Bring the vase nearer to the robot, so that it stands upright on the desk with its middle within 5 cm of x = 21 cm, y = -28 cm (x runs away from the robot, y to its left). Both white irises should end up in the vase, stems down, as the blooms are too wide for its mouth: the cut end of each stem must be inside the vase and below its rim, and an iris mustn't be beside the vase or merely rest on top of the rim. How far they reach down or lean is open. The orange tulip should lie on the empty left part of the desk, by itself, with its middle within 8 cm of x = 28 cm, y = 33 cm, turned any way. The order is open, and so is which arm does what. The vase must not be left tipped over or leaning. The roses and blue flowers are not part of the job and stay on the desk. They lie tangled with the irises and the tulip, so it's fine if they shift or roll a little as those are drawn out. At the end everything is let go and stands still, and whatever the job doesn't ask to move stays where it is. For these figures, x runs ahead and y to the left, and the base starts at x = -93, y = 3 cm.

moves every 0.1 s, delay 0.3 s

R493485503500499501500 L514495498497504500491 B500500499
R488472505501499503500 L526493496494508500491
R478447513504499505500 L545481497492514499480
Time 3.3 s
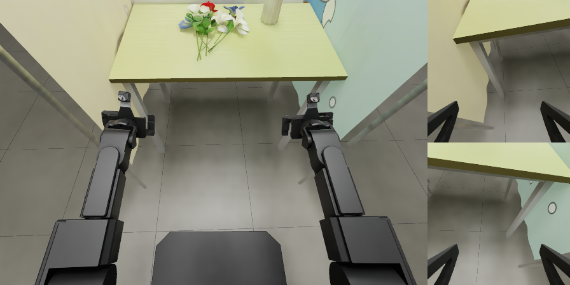C561 R573633349509553584599484499099e580609232 L434630347487551585598518504099e431608229

R469433517505498506500 L555477496490516499486
R462424520507497507500 L560469499491518499477
R463424518506496508500 L562467500491518498485
R466428517505497508500 L562469499491518499476
R468428516506497507500 L568471498490518497484
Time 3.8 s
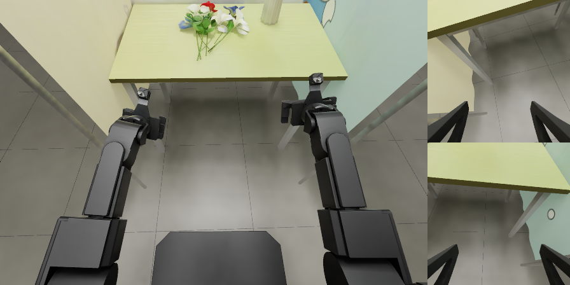C561 R567616352507555583599488500099e577608237 L451628342503568573597516481072e432608232

R470440513505497506500 L567472498490518497477
R475451510504498505500 L564473498491518497486
R485475505502499503500 L552479499492514498484
R491490503502499502500 L543485499493511498492
R497501500 L525495500495506498495e505493517
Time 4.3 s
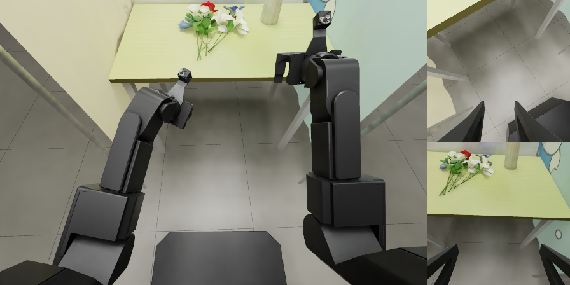C561 R553585358498552586600497504099e570606253 L481616340525582552586506449032e437606247

R497502499e503500499 L510500501e498496508
R497503499e503500499 L500503501
R498502499 L498503502
L498503502
L498503502
